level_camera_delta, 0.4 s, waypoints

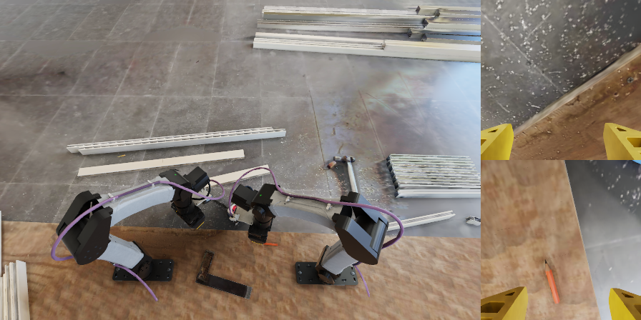R 54 841 284, -3 100 -1, 29 2 96, 53. L -198 843 334, -1 100 -2, 75 0 -66, 61. Camera 910, -1 82 57, 100 2 0

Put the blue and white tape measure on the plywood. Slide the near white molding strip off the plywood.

R463487559500543497522 L481492573501538499505
